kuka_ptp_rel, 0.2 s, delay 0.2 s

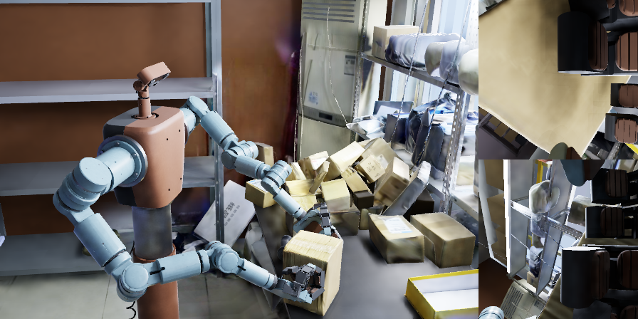R joints 138 -78 33 66 32 -37 -15, 615 -196 196, 31 65 69, -32 -61 72, 4, tips -72 -83 98, -67 -95 101, -43 -100 95, -14 -82 62, 5 -91 50. L joints -143 -111 -70 34 27 -51 45, 632 16 162, 21 -98 5, 45 5 -89, 36, tips -75 79 104, -74 121 111, -54 139 112, -12 82 61, 8 91 50. Torso joints 186. Base. Head 0 50. Camera 740 -1422 966, -26 90 -34, 96 28 0

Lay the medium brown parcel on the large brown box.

R: PTP_REL {A1 1.09, A2 0.42, A3 0.00, A4 0.07, A5 -0.71, A6 -0.31, A7 -0.55}
R: GRIP(11.6)
L: PTP_REL {A1 0.66, A2 0.77, A3 0.92, A4 2.86, A5 -1.20, A6 -1.34, A7 0.89}
L: GRIP(36.7)
